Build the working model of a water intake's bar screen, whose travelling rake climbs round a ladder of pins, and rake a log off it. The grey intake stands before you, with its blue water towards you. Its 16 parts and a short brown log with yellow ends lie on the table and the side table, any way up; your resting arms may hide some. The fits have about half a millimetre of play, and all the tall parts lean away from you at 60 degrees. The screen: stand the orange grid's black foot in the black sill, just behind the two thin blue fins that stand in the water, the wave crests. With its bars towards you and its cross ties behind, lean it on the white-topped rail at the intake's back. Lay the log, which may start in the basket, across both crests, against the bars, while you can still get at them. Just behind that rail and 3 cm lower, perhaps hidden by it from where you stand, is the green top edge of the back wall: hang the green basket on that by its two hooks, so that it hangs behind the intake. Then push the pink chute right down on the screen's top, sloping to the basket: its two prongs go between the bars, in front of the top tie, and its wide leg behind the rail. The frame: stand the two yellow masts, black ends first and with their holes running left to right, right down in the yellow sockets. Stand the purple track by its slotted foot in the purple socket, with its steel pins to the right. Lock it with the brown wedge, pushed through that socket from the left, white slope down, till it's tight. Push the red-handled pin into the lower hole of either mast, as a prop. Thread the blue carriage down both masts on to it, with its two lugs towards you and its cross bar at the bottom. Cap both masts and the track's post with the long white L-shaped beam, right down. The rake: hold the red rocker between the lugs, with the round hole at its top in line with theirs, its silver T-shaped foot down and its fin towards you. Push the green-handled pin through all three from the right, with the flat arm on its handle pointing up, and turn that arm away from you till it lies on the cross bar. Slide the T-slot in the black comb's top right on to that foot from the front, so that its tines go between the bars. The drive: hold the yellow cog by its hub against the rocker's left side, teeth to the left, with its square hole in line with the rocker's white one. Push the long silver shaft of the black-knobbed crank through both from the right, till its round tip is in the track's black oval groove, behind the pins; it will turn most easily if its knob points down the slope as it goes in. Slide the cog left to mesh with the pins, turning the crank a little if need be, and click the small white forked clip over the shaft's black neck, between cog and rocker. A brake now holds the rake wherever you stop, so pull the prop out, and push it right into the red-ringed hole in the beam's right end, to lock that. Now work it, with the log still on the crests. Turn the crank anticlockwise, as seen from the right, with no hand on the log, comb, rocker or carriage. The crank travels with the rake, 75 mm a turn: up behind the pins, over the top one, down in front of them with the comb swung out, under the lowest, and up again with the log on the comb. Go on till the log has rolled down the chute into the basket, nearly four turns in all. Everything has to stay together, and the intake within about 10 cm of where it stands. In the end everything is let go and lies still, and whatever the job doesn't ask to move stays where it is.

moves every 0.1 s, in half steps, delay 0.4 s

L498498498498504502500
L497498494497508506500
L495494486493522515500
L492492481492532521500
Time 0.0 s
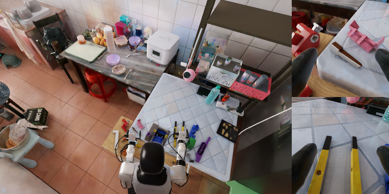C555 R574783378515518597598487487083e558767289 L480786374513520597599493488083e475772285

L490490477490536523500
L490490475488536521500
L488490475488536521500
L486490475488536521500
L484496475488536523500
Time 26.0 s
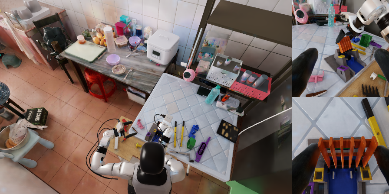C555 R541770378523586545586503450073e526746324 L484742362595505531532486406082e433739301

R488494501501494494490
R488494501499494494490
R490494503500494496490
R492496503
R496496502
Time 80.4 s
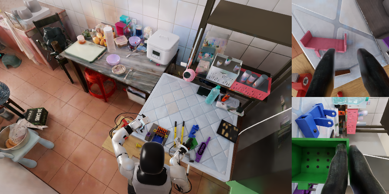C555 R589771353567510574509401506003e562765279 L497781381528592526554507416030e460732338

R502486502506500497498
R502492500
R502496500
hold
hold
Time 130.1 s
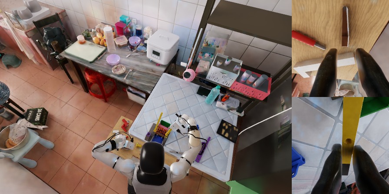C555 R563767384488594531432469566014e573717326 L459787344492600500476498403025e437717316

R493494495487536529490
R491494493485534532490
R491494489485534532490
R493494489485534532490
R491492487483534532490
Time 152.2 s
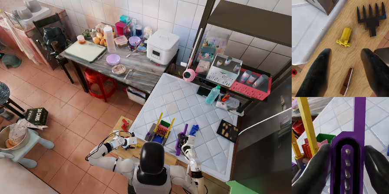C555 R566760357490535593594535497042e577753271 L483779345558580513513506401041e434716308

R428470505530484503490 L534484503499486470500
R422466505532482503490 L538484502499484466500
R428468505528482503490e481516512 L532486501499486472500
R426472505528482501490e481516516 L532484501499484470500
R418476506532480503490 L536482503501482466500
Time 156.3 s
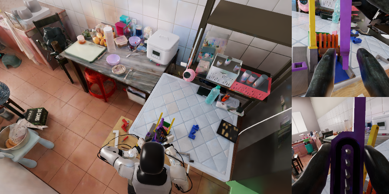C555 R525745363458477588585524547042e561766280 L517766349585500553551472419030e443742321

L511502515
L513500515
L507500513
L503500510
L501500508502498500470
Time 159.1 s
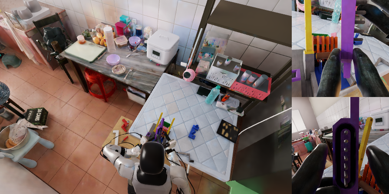C555 R528748355459480589585526545052e562763271 L522766352585500553551471419016e446744324

L479500550497466530490
L476502548497468528490
L485502532498478520490
L488502525498482516490
L490500525500484516490
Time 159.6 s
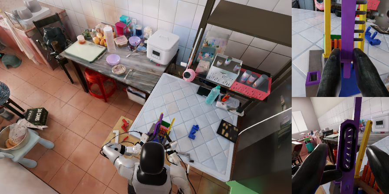C555 R530747353458477588585524547052e563762268 L518765360572512568569481430016e446740326

L490500525500484516490
L492500521499486512490
L495500514499490508490
L495502511501492508490
L493506511501492508490
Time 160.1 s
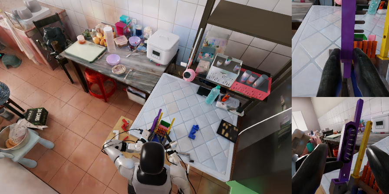C555 R530747353458477588585524547052e563762268 L514765367557523579582493443016e448736329

L491510511501490508490
L491510511501490508490
L495506507501494506490
L496504504
L498500504
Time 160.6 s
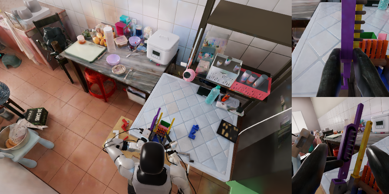C555 R530747353458477588585524547052e563762268 L512765369550527582586497449016e450736330

hold
hold
hold
hold
hold
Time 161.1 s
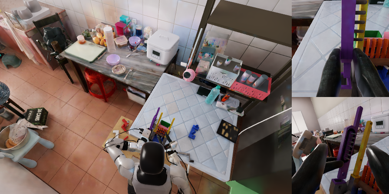C555 R530747353458477588585524547052e563762268 L511767370546529584588500452016e450736331

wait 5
L496502498502498500490
L493504495502498502490
L493506493
L495508492
L497508492
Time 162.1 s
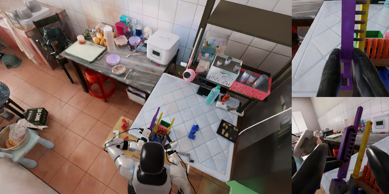C555 R530747353458477588585524547052e563762268 L511766370545529584588501452016e450736331

L497506494
L498504496
L498502496
L498502498
L498502498
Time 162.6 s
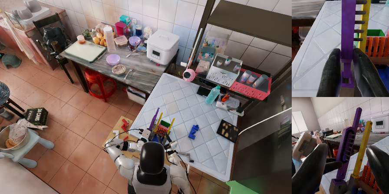C555 R530747353458477588585524547052e563762268 L510767370545528585588502453016e450737331

L500502496
hold
hold
hold
hold
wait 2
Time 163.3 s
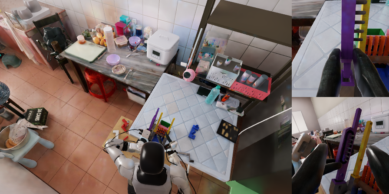C555 R530747353458477588585524547052e563762268 L510768369545528585588502453016e450737330

L500502498
L498504498
L498506498
L498506498
L498510496500498500490
L498512496498498502490
L498514496
L497516494
L495522492496500504490
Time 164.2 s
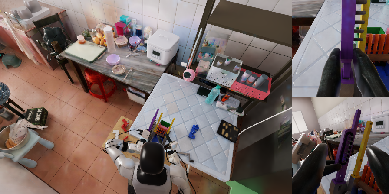C555 R530747353458477588585524547052e563762268 L510768369545528585588502453016e450737330

L495524492494500505490
L495524492494500505490
L495522492494500505490
L498514496
L498510498
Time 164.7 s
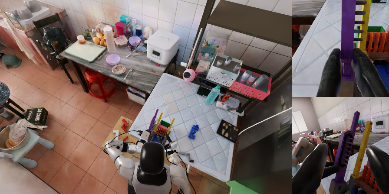C555 R530747353458477588585524547052e563762268 L509770368544528585589501454016e450739330

L498508498
L500508500
L500508498
L500506500
L500506500
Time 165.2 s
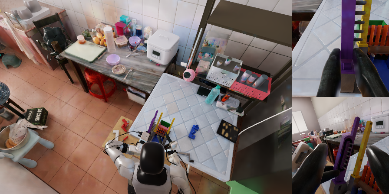C555 R530747353458477588585524547052e563762268 L508773366543530585589501454016e449740329

L500506500
L500506500
L500506498
L500506498
L500506498
L500506498
L500506498
L495514494
L493520491
L493524489
L493522491
L493522491
L493522491
L493522491
L493522491
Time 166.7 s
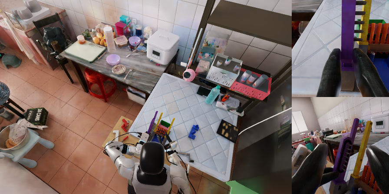C555 R530747353458477588585524547052e563762268 L508774366544529585589501454016e449741328

L493524491494502505490
L491526489495502507490
L491526491493500507490
L493524491493500507490
L493524491493500509490
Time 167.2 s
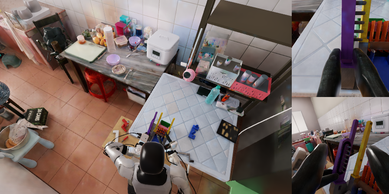C555 R530747353458477588585524547052e563762268 L507775365544527585589501454016e449742328

L493524491493500509490
L493524491493500507490
L493524491493500507490
L493524491493500509490
L493524491493500509490
L493524491493500507490
L493524491493500507490
L493524491493500507490
L493524491493500509490
L493524491493500509490
L496512496496500504490
L502500502500500500490
L500500500500500500520
L500504500500500500520
L500502500500500500515
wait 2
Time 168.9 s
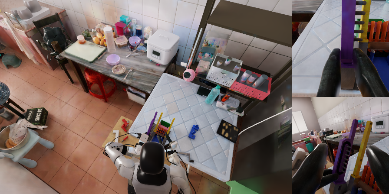C555 R530747353458477588585524547052e563762268 L507775365545527585589501454018e449742327

L502498498
L502498500
L497496492
L492494483
L490492475
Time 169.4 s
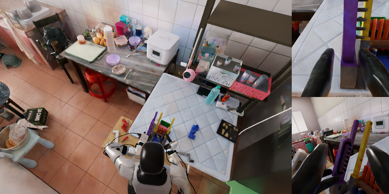C555 R530747353458477588585524547052e563762268 L507776365544528586589501454034e449742327

L487494473
L485492467
L480492462
L473500468495510507500
L470508477493522513500
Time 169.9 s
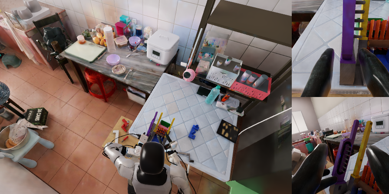C555 R530747353458477588585524547052e563762268 L506774363545527586589501454034e447741326

L462516481490532521500
L462522477486536521500
L456528476482538524500
L455530474482538526500
L452532478483536528500
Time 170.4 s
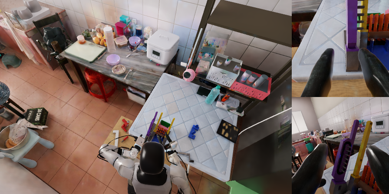C555 R530747353458477588585524547052e563762268 L500773358549530582585505447034e441736321

L450534477482536526500
L448534479482536526500
L444532481485536528500
L444528483487536527500
L442526485487534527500
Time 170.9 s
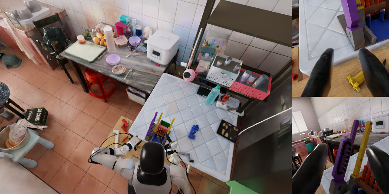C555 R530747353458477588585524547052e563762268 L490776355564546562564514424034e434723312

L442526485487534527500
L440524486488534527500
L439522488488534527500
L437520490490534527500
L439520492490534527500
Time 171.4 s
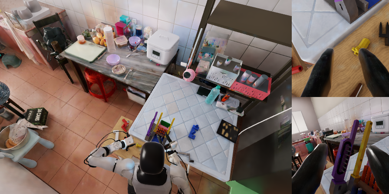C555 R530747353458477588585524547052e563762268 L480781351568563537536515408034e433719307

L441520489488534525500
L457512496494520517500
L462510498493518515500
L464508497495518514500
L462510498495520514500
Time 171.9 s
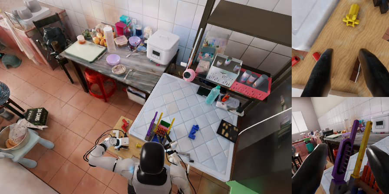C555 R530747353458477588585524547052e563762268 L469785348561578511505511401034e434719308

L472506499497510510500
L476504500497508508500
L478504500497506508500
L476504502497508508500
L478504502499508508500
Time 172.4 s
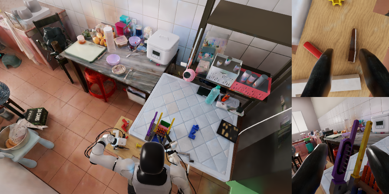C555 R530747353458477588585524547052e563762268 L462788346552585497485505401034e434720311

L478504502499508508500
L478504500499508508500
L484502503499504506500
L488500505
L492500505
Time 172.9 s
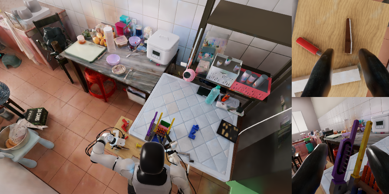C555 R530747353458477588585524547052e563762268 L458789345546588490476501403034e435721312

L494500505
L496500504
L496500504
L496500504
hold
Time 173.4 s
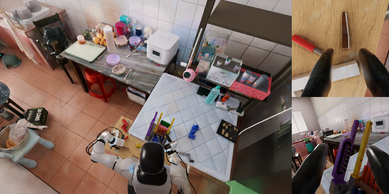C555 R530747353458477588585524547052e563762268 L456789345543589487472500404034e435721313

hold
hold
hold
hold
R500504500501498494478 L508512495500500498486
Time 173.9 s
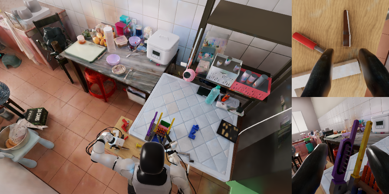C555 R530747353458477588585524547052e563762268 L456789345543590488473500404034e435721313

R498506500501494488478 L515526493500498498486
R498512498502486476488 L517530492500500500492
R500520498503480466500 L514530495
R502524498502478462500 L510526495
R504524500502478462500 L508522495
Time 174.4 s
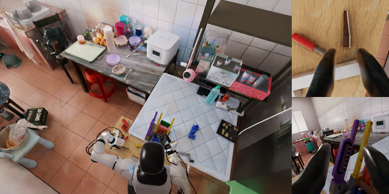C555 R530747352457477587585523548038e564761269 L457791345544589488474500403026e435721314

R504524500502478460500 L502514498
R504524500502480460500 L502512498
R504526502502480460500 L500506498
R506526501504480459500 L498504498
R508526501504480457500 L498502498500500500479
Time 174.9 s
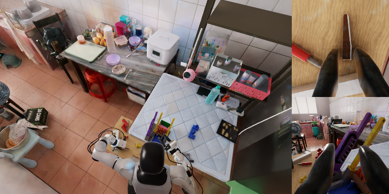C555 R529751351438489578578500562032e572758272 L460796344544589488474500403021e436724316

R508526501504480457500 L498502498500500500479
R508524503504480457500 L498500498500500500489
R510524503504480457500 L498500498500500502489
R510524503504480457500 L498500498500500502489
R510526503504480457500
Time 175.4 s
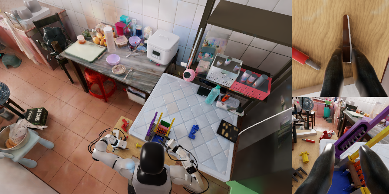C555 R528756350424508565562477575032e579753277 L460797344544589488474500403012e436724316

R510526503502480458500 L498492500
R512526503502480458500 L498484500
R512526503504480457500 L500464500
R512526503504480459500 L502450500
R513526505504480457500 L506462499
